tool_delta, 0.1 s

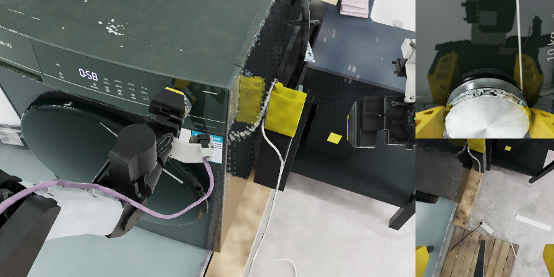R 268 494 344, 3 88 48, 100 0 -5, 94. L -65 632 495, 28 11 95, -19 98 -6, 65. Camera 1417, 0 83 56, 100 0 0

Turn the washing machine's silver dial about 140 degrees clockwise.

L498498502501500501494
